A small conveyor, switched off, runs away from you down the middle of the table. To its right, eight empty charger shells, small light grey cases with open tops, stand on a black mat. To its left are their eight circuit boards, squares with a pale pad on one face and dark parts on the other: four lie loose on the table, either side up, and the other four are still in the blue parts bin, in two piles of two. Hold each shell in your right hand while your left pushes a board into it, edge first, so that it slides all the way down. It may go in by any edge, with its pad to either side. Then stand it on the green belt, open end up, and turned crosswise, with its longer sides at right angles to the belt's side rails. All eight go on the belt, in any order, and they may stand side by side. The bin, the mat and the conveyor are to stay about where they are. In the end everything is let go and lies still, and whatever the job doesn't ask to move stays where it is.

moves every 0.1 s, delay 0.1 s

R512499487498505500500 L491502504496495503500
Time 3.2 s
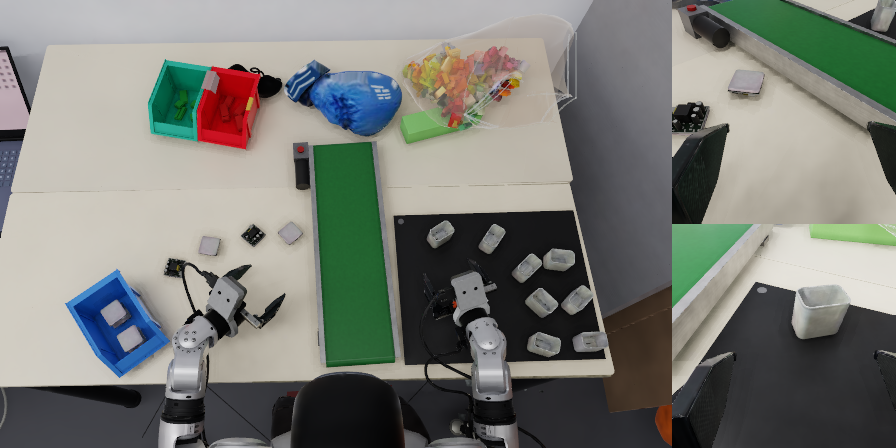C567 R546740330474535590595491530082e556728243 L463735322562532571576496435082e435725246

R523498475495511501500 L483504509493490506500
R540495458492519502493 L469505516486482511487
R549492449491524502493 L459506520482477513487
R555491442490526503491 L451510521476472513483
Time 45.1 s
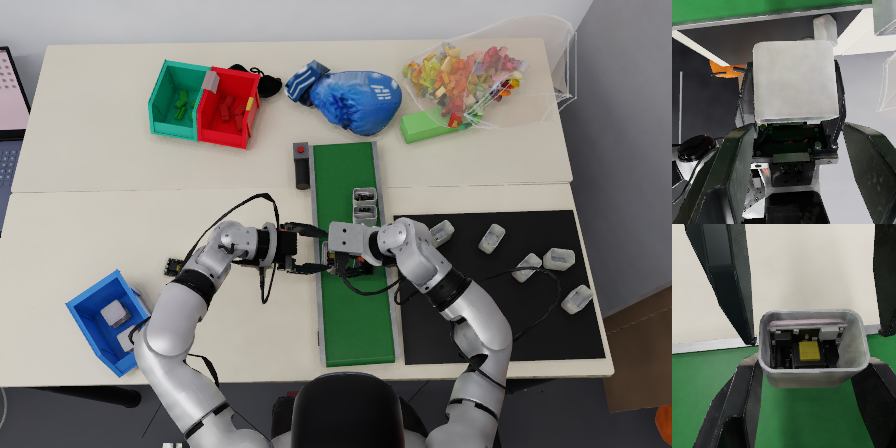C567 R493726329432573506503494600046e548696290 L492716329589546506498492600050e437680284

L478491503485487500500
R502500503500507506490 L468492507475474498500
R504500506501514512490 L466497510468465497500
R507499509503524519490 L467503513465458495500
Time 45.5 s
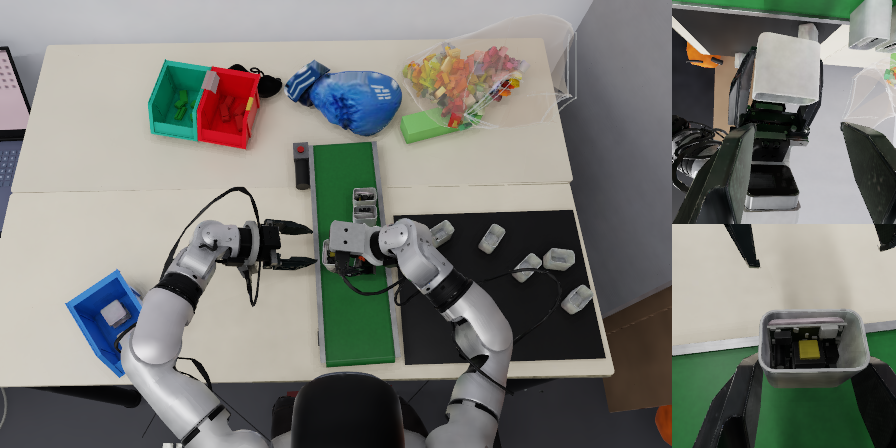C567 R493727330429569512511494599046e550699287 L482713331586547519471516594050e434677281

R509495512506530524490 L469507515466456494500
R511492515509536525490 L470511516467454492500
R512489518511539524490 L472512517469453490500
R513488520511542518490 L474512517471453487500
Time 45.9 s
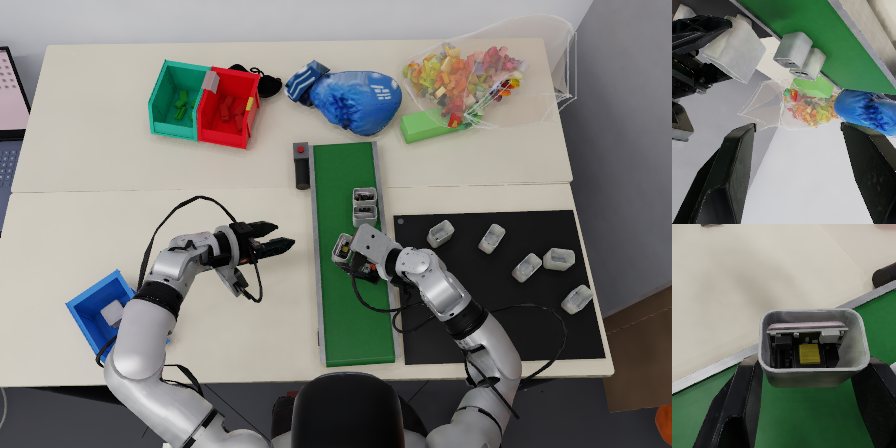C567 R497728335426547549553496585046e553712279 L470716338571554545430549552050e430675277

R517489521510544513490 L475511517474452485500
R520493519501545503490 L475512516476451482500
R521498517492545497490 L476511515478451481500
R520506513483540494490 L477511513481450479500
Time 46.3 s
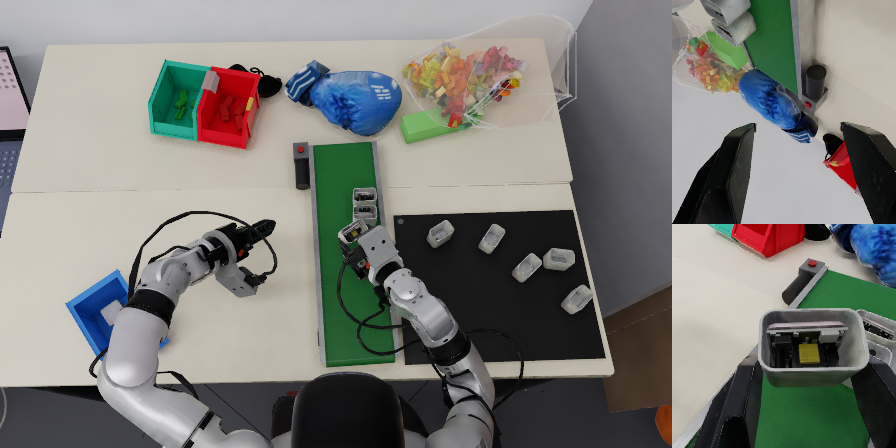C567 R502724343460538584590499544046e543721275 L461720343548559565428569491050e428676274

R519513510479536493490 L477512510482450478500
R517526506480527494490 L476513507485449477500
R513533503484520495490 L476513505486448477500e499512502
R510533501492511496490 L475513502489448476500e501513505
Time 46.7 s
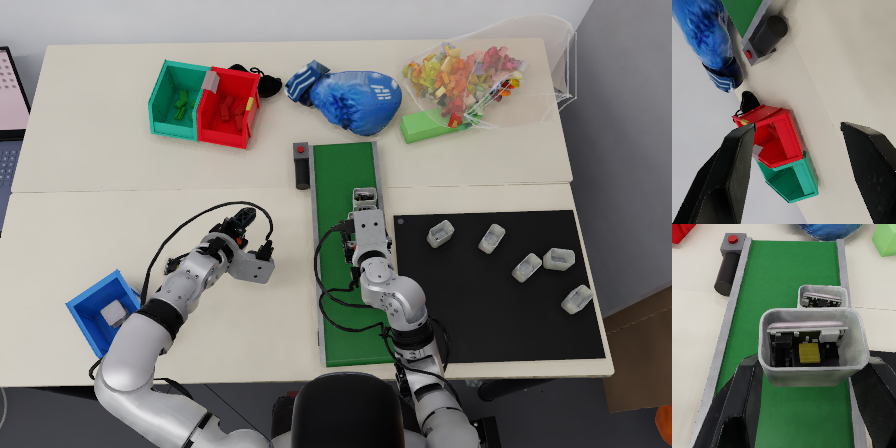C567 R507728346490556583599501511046e529721279 L454723346524562574463577448050e428678274

R502527500498504498490 L476510500491448476500
R497521499 L476506499495448476500
R494517499501497498490 L475511496496448477500
R493513499501497498490 L474512494498447477500
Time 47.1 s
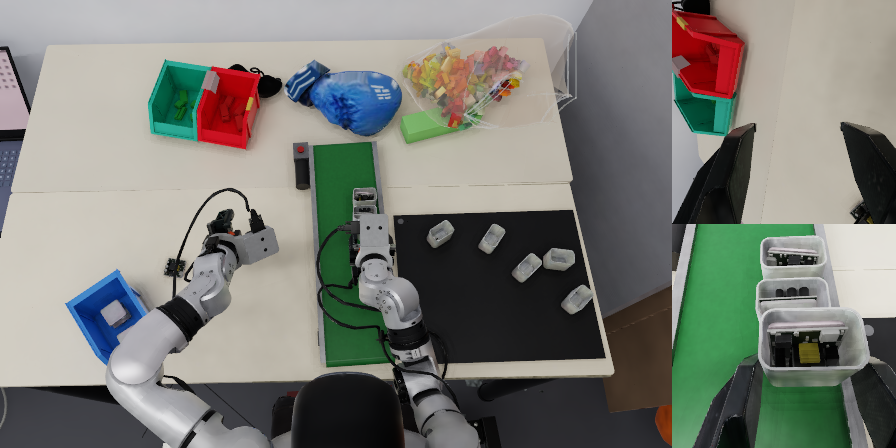C567 R510738347498560580600501502046e528723276 L446729346493568573532571437050e430684278

R493512498501497498490 L473509494500447477500
R493510498501497499490 L473508492503446477500
R494508498501497499490 L474508491505447478500e513534508
R495507498501497498490 L476508490507447478500e514535505
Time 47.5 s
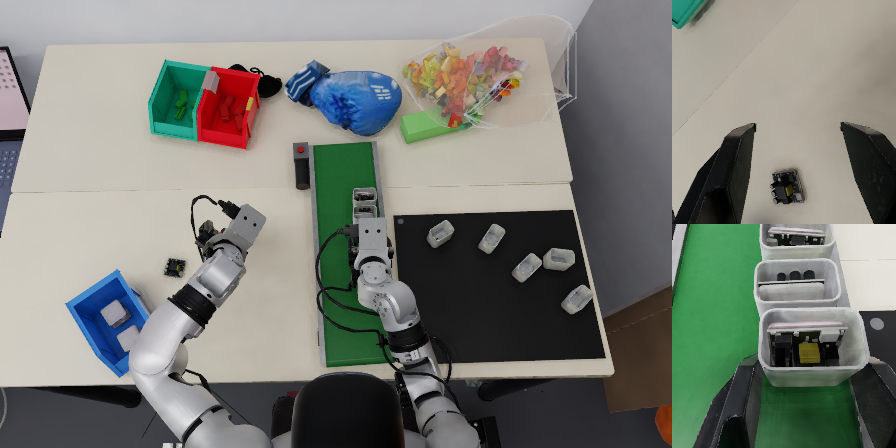C567 R510742347498560580600500502046e529723276 L438733344470572563575558469050e434691281

R494506497501497498490 L474506490509447479500
R494504497501498498490 L474504490511446481500
R494502498 L476506489512446482500
R494501498500497499490 L477508487513446483500
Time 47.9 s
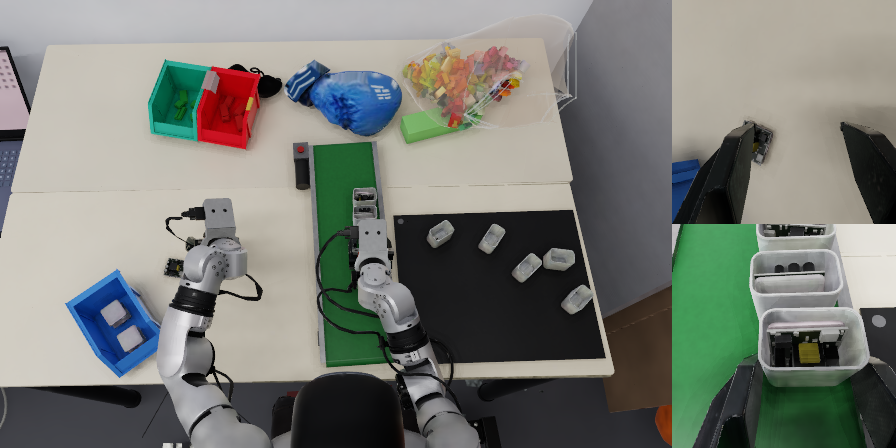C567 R510743347499560580600500502046e529724275 L430737341451576542586536536050e439703282

R493501497500497499490 L477508486515445485500
R493501496500497499490 L479508487515447487500
R494501497500497499490 L480507487515450490500
R496501498 L480507488514454493500
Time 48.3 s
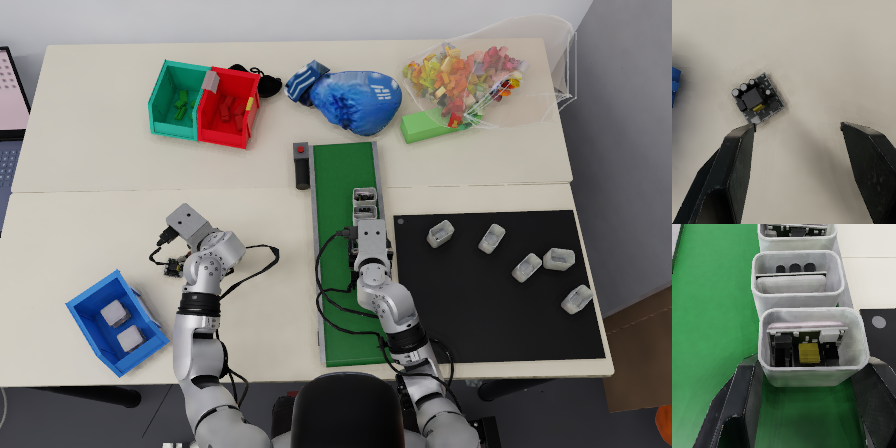C567 R509743347498559581600499503046e529724275 L424740336445581521551512585050e442708282

R497501499 L481506488513458495500
R498501499 L487503492508474499500
R499501499 L492498497505488501500
R499501499 L497495501502498503500
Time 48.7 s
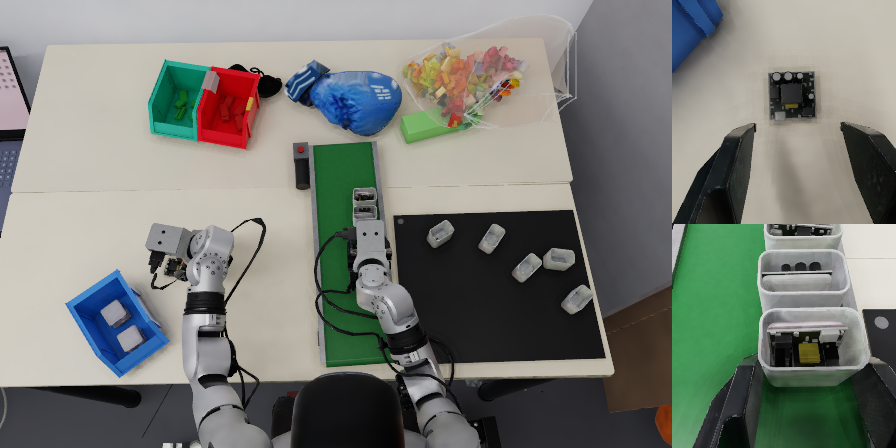C567 R509743346498559581600499504046e529724275 L419743333445583508517501599050e444709283

L498496502501500503500
L498496502501501503500
L499496502501501503500
L500496502
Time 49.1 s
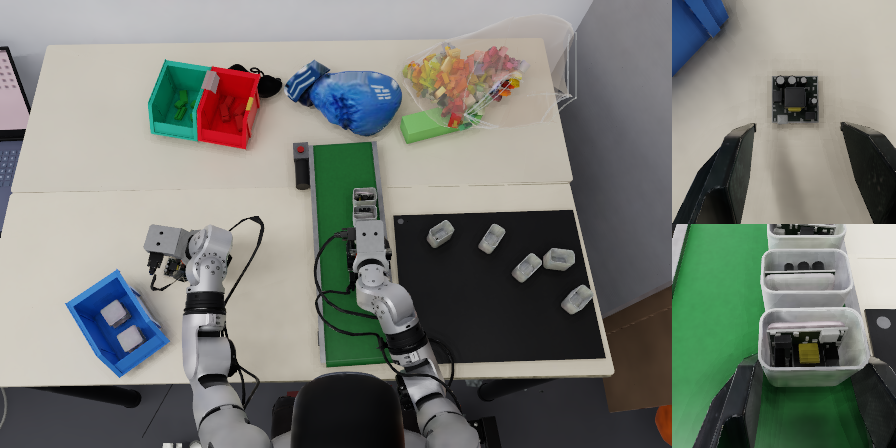C567 R509743346497559580600499504046e529724275 L419743333444582509516501599050e444709283

L499498501
hold
hold
hold
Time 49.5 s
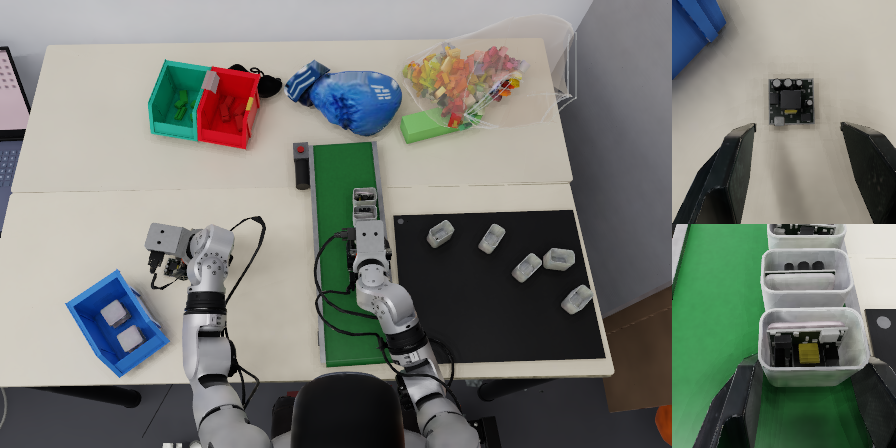C567 R509743346497559580600499504046e529724275 L419742333443582509517501599050e444709283

R500501500500500500522 L496509500
R500501500500500500522 L492518500
R500487497501501500516 L491525499
R501474494 L493528498
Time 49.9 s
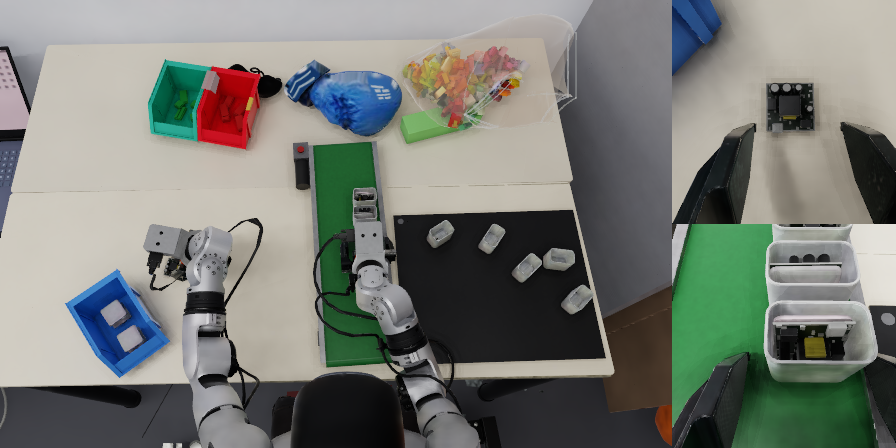C567 R508744345497560580600498505067e529724275 L417746333443581510517500599050e445709283

R510457488 L496522498
R519448485503502501500 L497515499
R542463486505506501500 L498507499500500500492
R561482488506508500500 L500503500500500500492
